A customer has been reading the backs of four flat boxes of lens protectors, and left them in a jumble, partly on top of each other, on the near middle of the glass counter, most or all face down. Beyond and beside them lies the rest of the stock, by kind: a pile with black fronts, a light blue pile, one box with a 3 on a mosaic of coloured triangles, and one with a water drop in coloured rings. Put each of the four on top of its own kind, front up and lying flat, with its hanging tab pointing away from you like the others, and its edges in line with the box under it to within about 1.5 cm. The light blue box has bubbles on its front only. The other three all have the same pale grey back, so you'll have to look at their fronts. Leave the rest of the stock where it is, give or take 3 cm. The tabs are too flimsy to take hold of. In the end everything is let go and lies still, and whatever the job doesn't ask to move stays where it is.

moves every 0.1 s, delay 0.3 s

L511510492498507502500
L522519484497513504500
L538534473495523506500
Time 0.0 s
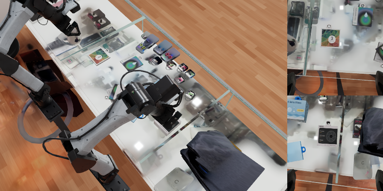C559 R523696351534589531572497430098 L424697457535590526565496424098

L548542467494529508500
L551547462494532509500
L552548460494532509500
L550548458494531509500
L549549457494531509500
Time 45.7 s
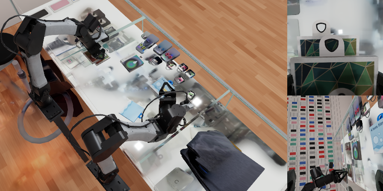C559 R531726387497519598507598481098 L442762477523596513559496419095

L504514503499500499490
L502513500498500500490
L500514497497500501490
L500509497
L501504498
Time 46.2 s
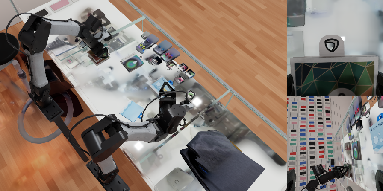C559 R531726387497519598507598481098 L445766483526595517559498420095

L501500499499500499514
L501499499
L501499499
L501499499
L502494500500500498500
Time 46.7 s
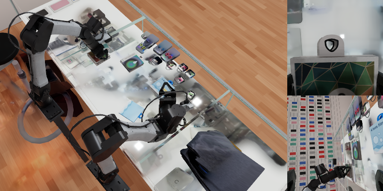C559 R531726387497519598507598481098 L444769482525596515560497420096

L503488501502500497500
L504481502503500496500
L504474503505500494500
L505465504507500493500
L506459504508501492500
L512460490505506495500
L517463476501510498500
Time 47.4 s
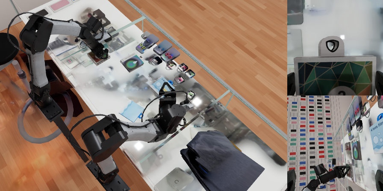C559 R531726387497519598507598481098 L445767483526595517560498420097

L528467455499519500500
L538470440498526501500
L542475431497531502500
L541480429497533502500
L540483427497534502500
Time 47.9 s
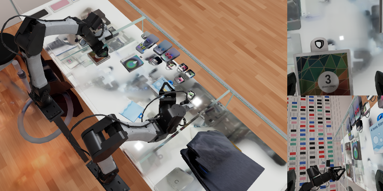C559 R531726387497519598507598481098 L449756475527595514551499414097

L540484425497535501500
L539488424497536501500
L537494423496536503500
L534502421495535505500
L533505421494535505500
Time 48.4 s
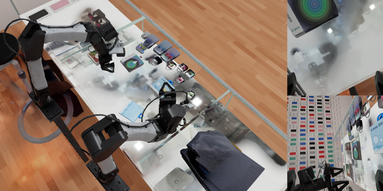C559 R531726387497519598507598481098 L466751446522598498508496400097

L531507420494534505500
L530509420494533505500
L525517430495528504500
L520523441495524503500
L509524465495514501500
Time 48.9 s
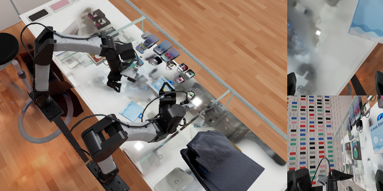C559 R531726387497519598507598481098 L482752414509598485462489408097

L502522481496508500500
L498512490496503499500
L491511492497502503500
L490509492497502503500
L491507493497502503500
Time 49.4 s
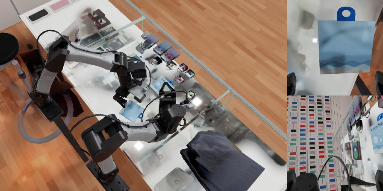C559 R531726387497519598507598481098 L491759397505598481442487420097

L491507493497501503500
L491507493497501503500
L492506494498501503500
L496503496
L498501497
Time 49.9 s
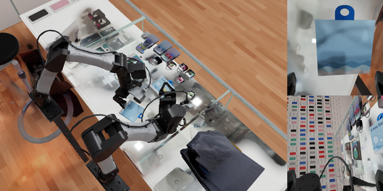C559 R531726387497519598507598481098 L490761397504598480441486420097

L498501498
L498501498
hold
hold
hold
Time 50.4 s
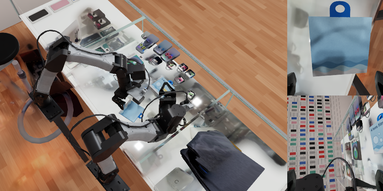C559 R531726387497519598507598481098 L489762396502598478441484421097

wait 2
L499508498499500499500
L499517496498500498500
L499518495497500498500
L500514495497500498500
L502509496498499497500
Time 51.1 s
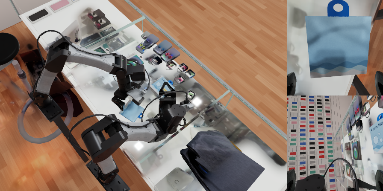C559 R531726387497519598507598481098 L488764395502598478441484421097

L502507497
L501503497
L503499498
L503498499
L504498500
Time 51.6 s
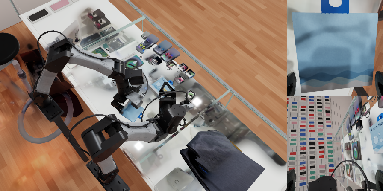C559 R531726387497519598507598481098 L487770394504597476440483422097

L504498500
L504498500
L503498500
L502498500
L502498500
L501498501
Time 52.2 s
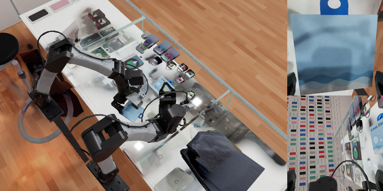C559 R531726387497519598507598481098 L488770394505597476440483422097

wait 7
L502498499
L503496497502500500500
L503497495504500500500
L503498493505500499500
L503502495508500499500
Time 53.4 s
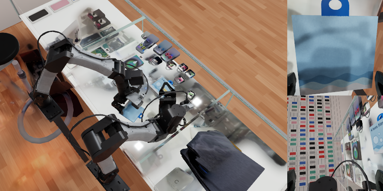C559 R531726387497519598507598481098 L488770393505597476441483421097

L502506499511500500500
L500508502513499500500
L500510503513499500500
L498509505511499500500
L496508506509499501500
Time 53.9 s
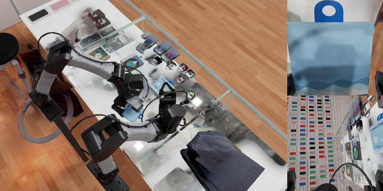C559 R531726387497519598507598481098 L488770390505598480440487421097

L496507506507499502483
L498505505505499501483
L498503504504500501489
L498502503504500501490
L499495503504500500490
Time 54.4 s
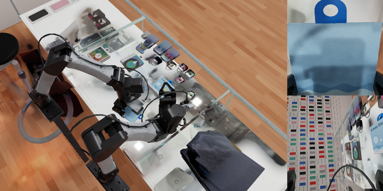C559 R531726387497519598507598481098 L488772390506599488440494420092

L501488502503500498490
L503480502503500496490
L505473502502500494490
L507466502501500491490
L508462501500500490490
L506461502495493490490
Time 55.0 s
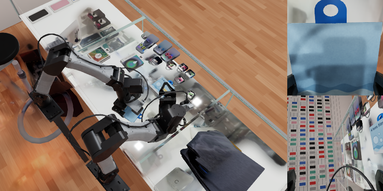C559 R531726387497519598507598481098 L488770390507599491440497420092

L503462503489487491490
L501465505480477489490
L501469507473469487490
L498473507467465488490
L496476504462466490490
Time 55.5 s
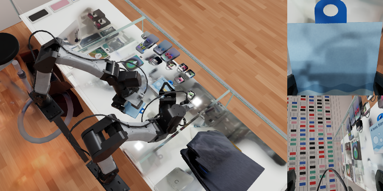C559 R531726387497519598507598481098 L490758391520597488446501416092

L494476504458468490490
L493474505456469490490
L492473505453472491490
L491472505451476492490
R485499505500497499500 L488473506448481493490
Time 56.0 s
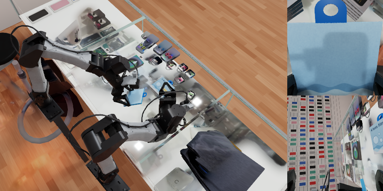C559 R531726387497519598507598481098 L490750398551580468484473405092

R470500509500493499500 L486474507446484494490
R450499518500487499500 L482473507445491495490
R435498525500482499500 L480473506444497497490
R431499532500479500500 L477475506446504501490
R432501535500478500500 L475481505447511505490
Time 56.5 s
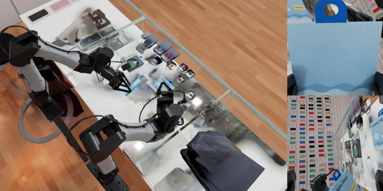C559 R526726389494519598508598481098 L488742405578542454500426433092

R447503532499481501500 L476494502455515510490
R461503529499485501500 L478501500463516514490
R482501521499492501500 L484504496476513513490
R493497514500496500500 L489505496485509510490
R499496508 L493506497492506507490
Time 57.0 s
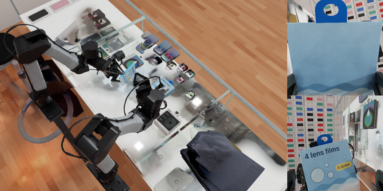C559 R499726402467519592513598484098 L483731411580500440488402484092

R500497507 L496506500496503504490
R499498507 L497506501498502503490
R499498507 L498506502499501502490
R499499505 L498505502
R500501503 L499504501
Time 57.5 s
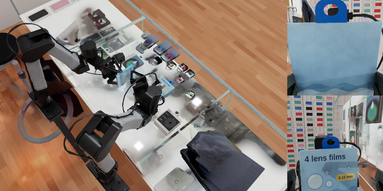C559 R496726404463519591514598485098 L480731409575496434495400501092

L500502501
hold
hold
hold
hold
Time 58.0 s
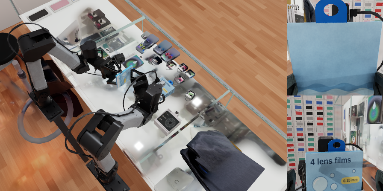C559 R496725406462519590514598485098 L480732409575497433497400502092

R492503500501501502500
R485507501501502504500
R481507507500502504500
R482508512497502505500
R489516508497502504500
R495525502497503504500
R500529497497503504500
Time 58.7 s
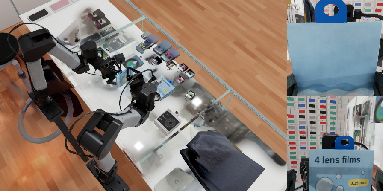C559 R491724409461516591515598489098 L480732409575497433497400502092

R498533495496502505500
R495526496499501506500
R493523495500500509500 L500498500
R493522495500500512500 L500497500
R493521496499500514500 L500497500
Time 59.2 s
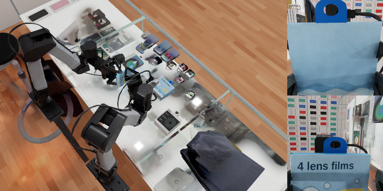C559 R490729411462513592514599492098 L480733409575497433498400502092

R493516495498500514500 L500497500
R493512495497500514500 L500497500
R495501494497500510500 L500497499
R497490494498500507500 L500497500
R497490494499500504482 L500498499
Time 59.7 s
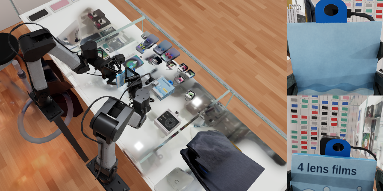C559 R489729413462501592508600503098 L480733409575497433498400502092

R498490495500501502482 L500498499
R499495497500501502489
R500498499500501502489
R500498499500501502489
R500498499
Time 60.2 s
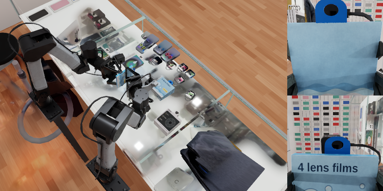C559 R489728413461500592502600501092 L480733409575497434497400502092

R500497499
R500498499
R500498499
R500498499
R500498499
R500498499
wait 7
L500500500500500500514
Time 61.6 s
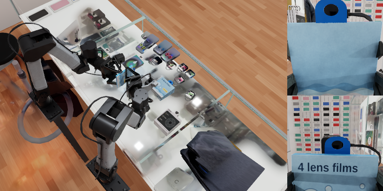C559 R489728413462500593502600501092 L480733410575497434497400502092

L500500500500500500508
L500500500500501500506
R500501499501499496490
R500501500502499494490 L500502500
R499501500502499494490 L500502500
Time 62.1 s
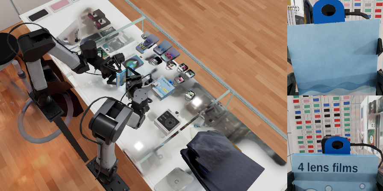C559 R489728413463499593496600499092 L480732410575497434496400501097

R499501500501499494490
R499501500501499495490
R499500500501499497490 L498500502
L495499505
R502501493 L488496513500500500500
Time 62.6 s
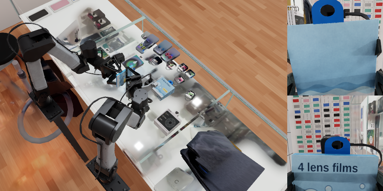C559 R489728413463500593499600500092 L480732410575497434496400501098

R506502486499498500490 L483493518501500499500
R518504483496506499490 L478494527502492499500
R527505483493513497490 L475498533504485499500
R533507491489519492490 L475504543509474502500
R538507499486522488490 L478506552513466505500
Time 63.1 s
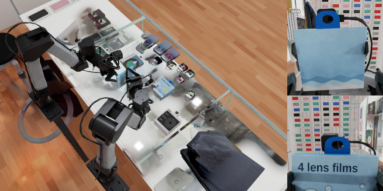C559 R490728411463501593501600499092 L477731415576497435496400501098

R540510504483521483490 L483504555522465507500
R544506508482520478490 L487505556527466510500
R545504509479516474490 L489505556533471515500
R545504509476512472490 L492498558537475518500
R544504509473507469490 L491493560542482522500
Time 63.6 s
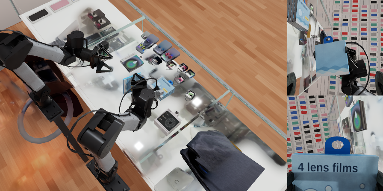C559 R499736406480528594503596472092 L465733431592511463510401495098

R542506509470502468490 L489493559543487527500
R540514509466496469490 L487495557542493531500
R539521507463493471490 L486497555541499534500
R539521508462488472490 L485502551537505538500
R538521508462484473490 L484504547533509540500
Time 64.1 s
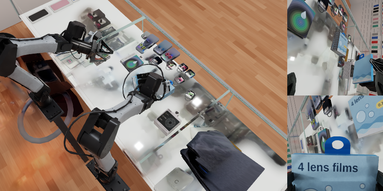C559 R511738408500567575523573435092 L459734447586550494546417468098

R538524511463481475490 L484502543531514540500
R538527512463478476490 L484500539528518540500
R535531516472482480490 L486500533523517535500
R531532518480485483490 L489499528519515529500
R521523510487492489490 L492500520513510519500
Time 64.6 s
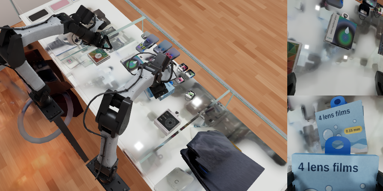C559 R521746412510594532553522418092 L453732462552585510571464439098

R512514504492496493490 L495500514509506511500
R507508502495499496490 L497501508505502506500
R505506502497500497490 L498501505503501504500
R504508502497501498490 L499501504502500503500
R503510501497501499490 L499501504502500503500
